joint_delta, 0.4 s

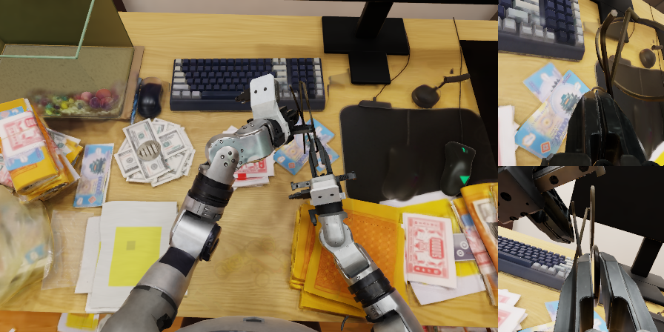R joints -17 -33 29 -4 14 -12 -25, 358 -116 147, 95 21 24, 14 -95 28, 6. L joints -71 -4 -2 31 -70 50 47, 422 -77 147, 67 -48 -56, -13 -82 55, 0. Camera 80 0 701, 38 1 -92, 4 -100 0

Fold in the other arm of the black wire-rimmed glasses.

R501501499499499505495494 L529506528401443560584500
